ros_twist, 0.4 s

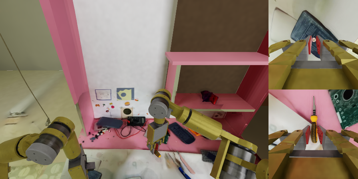R 464 -106 20, 1 1 -100, 54 -84 0, 20. L 308 207 19, 0 0 -100, -94 -34 0, 12. Base. Camera 55 -1 652, 85 1 -53, 1 -100 0

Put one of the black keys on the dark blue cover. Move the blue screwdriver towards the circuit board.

right_twist: {linear: {x: -0.003, y: -0.007, z: 0.008}, angular: {x: -0.02, y: 0.01, z: 0.00}}
right_gripper: {position: 0.031}
left_twist: {linear: {x: -0.009, y: -0.001, z: 0.012}, angular: {x: 0.02, y: 0.02, z: -0.03}}
left_gripper: {position: 0.025}
cmd_vel: {linear: {x: 0.000, y: 0.000}, angular: {z: 0.000}}
